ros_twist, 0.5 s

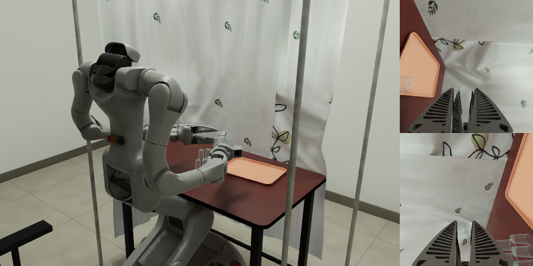R 542 -50 200, 84 54 -1, 0 -1 -100, 32. L 540 6 197, 55 -84 0, 0 0 100, 46. Camera -930 -1144 890, 72 61 -34, 65 -76 0

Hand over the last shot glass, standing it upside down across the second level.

right_twist: {linear: {x: 0.001, y: 0.001, z: 0.000}, angular: {x: 0.00, y: 0.00, z: 0.00}}
right_gripper: {position: 0.031}
left_twist: {linear: {x: 0.009, y: -0.014, z: 0.001}, angular: {x: 0.00, y: 0.00, z: 0.01}}
left_gripper: {position: 0.037}
